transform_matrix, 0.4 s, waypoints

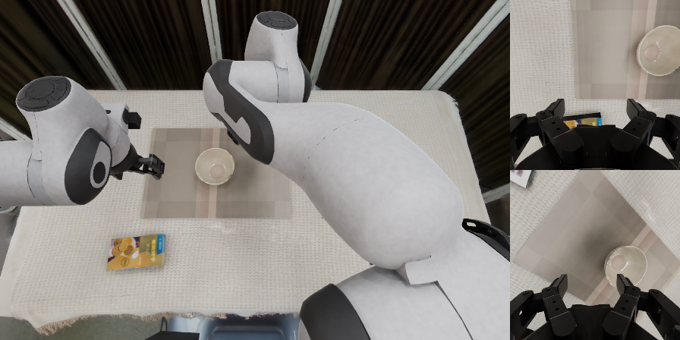R 621 19 158, -15 17 -97, -66 72 23, 69. L 480 272 194, 0 0 -100, 4 -100 0, 85. Camera 260 -22 842, 35 2 -94, 5 -100 -1
right matrix: -0.740 -0.656 -0.149 0.621 -0.673 0.720 0.169 0.019 -0.003 0.225 -0.974 0.158; gripper: 0.069
left matrix: 0.999 0.043 -0.003 0.480 0.043 -0.999 -0.004 0.272 -0.003 0.004 -1.000 0.194; gripper: 0.085

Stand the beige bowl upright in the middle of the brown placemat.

right matrix: -0.735 -0.661 -0.154 0.624 -0.678 0.715 0.168 -0.003 0.000 0.228 -0.974 0.178; gripper: 0.085
left matrix: 0.999 0.036 0.001 0.480 0.036 -0.999 0.001 0.272 0.001 -0.001 -1.000 0.194
